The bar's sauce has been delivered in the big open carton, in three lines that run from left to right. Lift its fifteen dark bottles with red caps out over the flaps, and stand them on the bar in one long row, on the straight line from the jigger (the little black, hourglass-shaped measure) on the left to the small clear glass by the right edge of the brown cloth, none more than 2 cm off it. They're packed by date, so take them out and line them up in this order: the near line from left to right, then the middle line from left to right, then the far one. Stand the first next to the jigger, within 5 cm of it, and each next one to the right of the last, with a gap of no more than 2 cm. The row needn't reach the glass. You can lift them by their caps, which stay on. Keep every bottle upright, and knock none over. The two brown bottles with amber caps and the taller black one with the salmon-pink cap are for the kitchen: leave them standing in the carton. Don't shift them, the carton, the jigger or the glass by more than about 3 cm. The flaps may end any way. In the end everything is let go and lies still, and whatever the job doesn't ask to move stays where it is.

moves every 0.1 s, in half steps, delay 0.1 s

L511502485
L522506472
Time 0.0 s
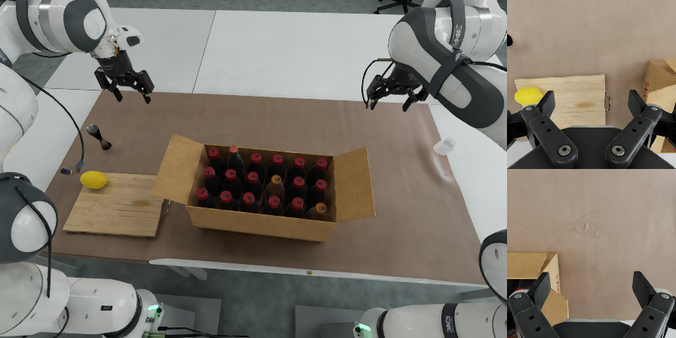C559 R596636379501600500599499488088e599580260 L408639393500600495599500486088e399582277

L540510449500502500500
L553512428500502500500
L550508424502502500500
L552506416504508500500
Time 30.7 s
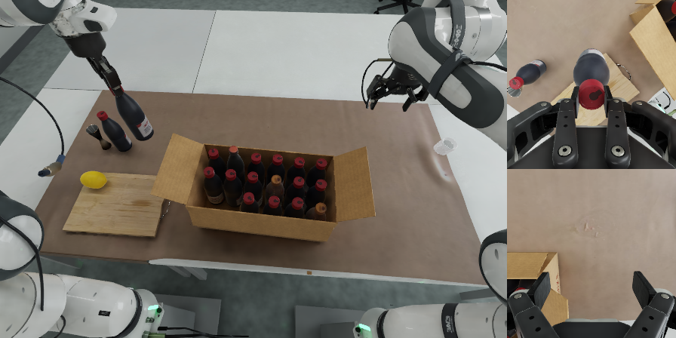C559 R596636379501600500599499488088e599580260 L403621386503600497568496427032e397580272

L451546562506496506490
L449554564506498506490
L458544553506498506490
L460552551504498506490
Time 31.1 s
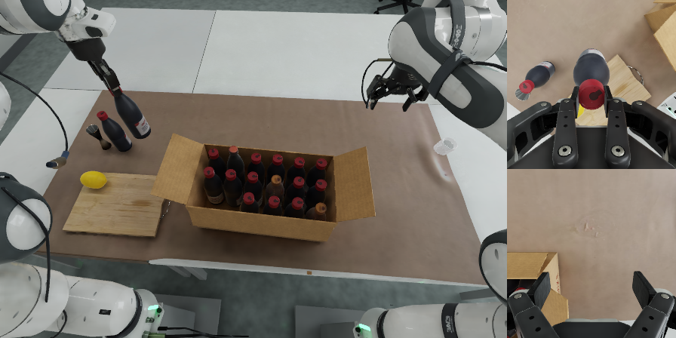C559 R596636379501600500599499488088e599580260 L397628393502600498569497427032e397582277

L464558551504498506490
L462566553506498504490
L467554545506498504490
L467560541504498504490
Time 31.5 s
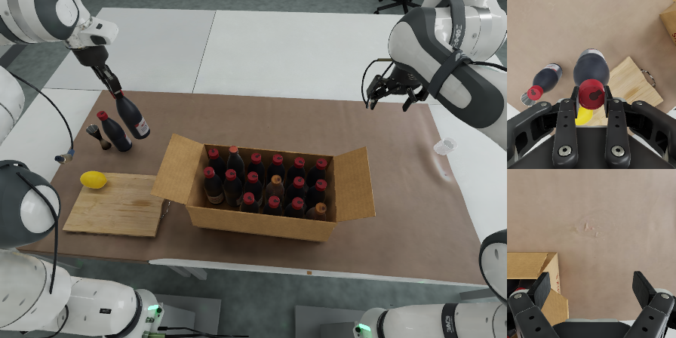C559 R596636379501600500599499488088e599580260 L392638400501600498569497428032e397583282

L471564540504498504490
L469572542506498502490
L477558536506498502490
L474564532506498502490
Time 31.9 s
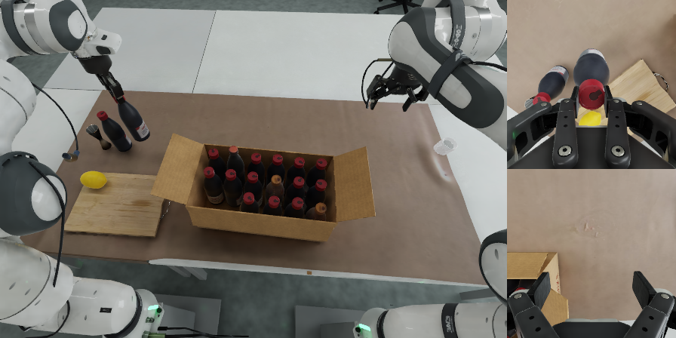C559 R596636379501600500599499488088e599580260 L388648404500600497569498428032e397585286

L476568528506498502490
L474574528506498500490
L480560522
L479554516
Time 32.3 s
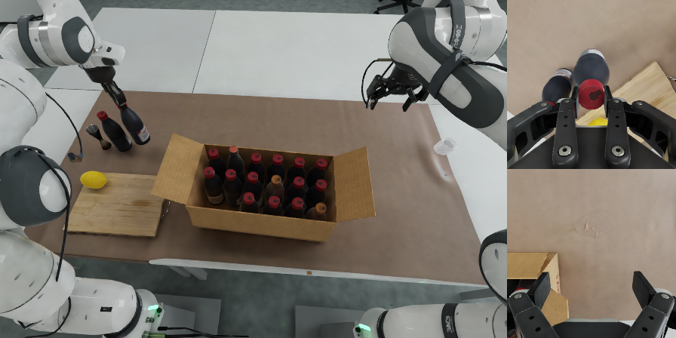C559 R596636379501600500599499488088e599580260 L384659408500600497570498428032e396586290

L479544512
L481538507506498500490
L483532507506498500490
L486526507506498500490
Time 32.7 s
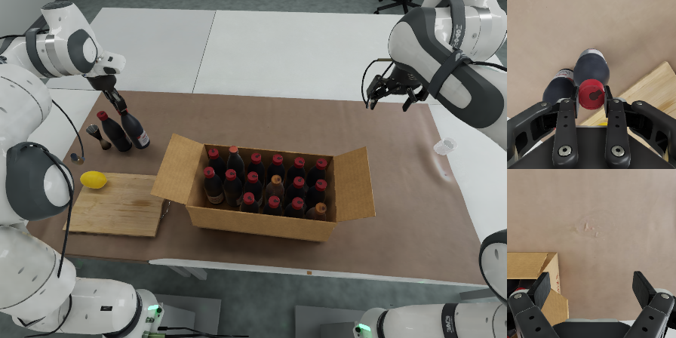C559 R596636379501600500599499488088e599580260 L381665408500600497570498429032e396587291

L490522507506500500490
L492518507506500500490
L492516507506500500490
L492516507506498500490
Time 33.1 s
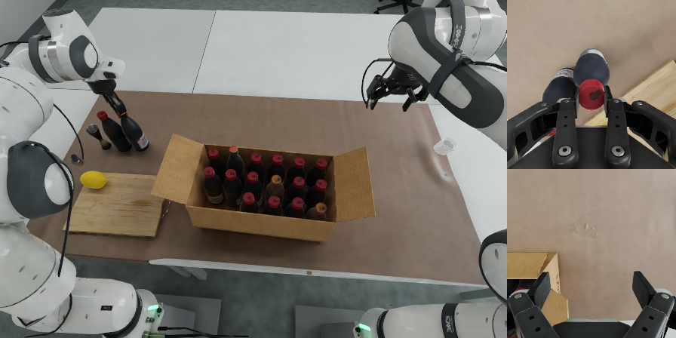C559 R596636379501600500599499488088e599580260 L379669408500600497570498428032e395587292

L490516507506498500490
L492514507506500500490
L497508508506500500490
L499504508506500500490
